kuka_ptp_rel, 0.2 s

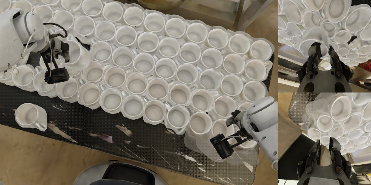R joints 62 -71 -85 -107 -66 -35 -20, 385 -284 207, 0 0 -100, 69 73 0, 30. L joints -47 -57 80 -83 98 -12 43, 471 345 205, 8 -17 -98, -40 90 -19, 20. Camera 236 8 1144, 18 5 -98, 26 -97 0

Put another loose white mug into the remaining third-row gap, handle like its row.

R: GRIP(30.8)
L: PTP_REL {A1 2.45, A2 0.51, A3 -1.39, A4 3.61, A5 -4.32, A6 -3.14, A7 -1.16}
L: GRIP(12.9)
